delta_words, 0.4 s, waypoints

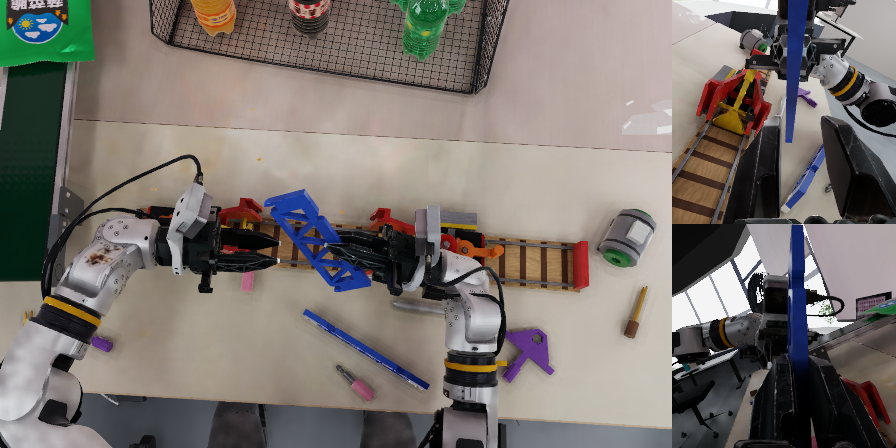R -1 681 161, -94 -29 19, 7 39 92, 8. L -79 695 154, 100 7 -4, 0 -42 -91, 21. Camera 850, 0 97 26, 100 0 0

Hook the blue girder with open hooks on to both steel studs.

R right 0 tipaway 0 close 8 L left 105 up 14 away 13 tipaway 9 ccw 21 tipleft 11 open 1
